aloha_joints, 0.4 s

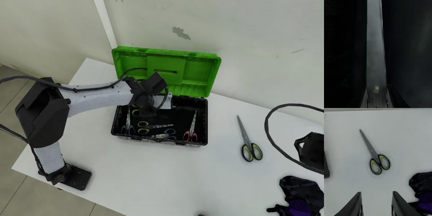R joints -14 76 98 -85 -6 -11, 268 -357 316, 47 0 -88, -1 -100 0, 31. L joints -34 115 78 -37 -5 36, 365 86 30, 27 -8 -96, -90 -38 -22, 20. Camera 78 -60 718, 40 13 -91, 32 -95 0
[-0.590, 2.012, 1.361, -0.651, -0.087, 0.622, 0.21, -0.237, 1.329, 1.712, -1.477, -0.104, -0.195, 0.32]

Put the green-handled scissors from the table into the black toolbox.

[-0.594, 2.033, 1.361, -0.649, -0.085, 0.624, 0.00, -0.237, 1.329, 1.712, -1.477, -0.104, -0.195, 0.31]
